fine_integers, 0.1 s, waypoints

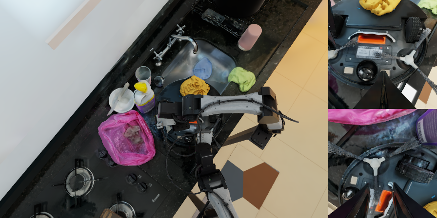R 366 27 261, 11 13 -99, 78 -63 0, 41. L 239 26 253, 42 -55 -72, -80 -60 -1, 0. Camera 297 198 1135, 16 -21 -96, -79 -61 0
36629,2716,26057,-27669,-13155,-2353,4066,23860,2590,25253,23671,-11847,9603,0

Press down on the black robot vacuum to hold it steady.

36989,3856,26627,-27349,-13200,-2845,3964,23819,2379,25351,23732,-11629,9582,0
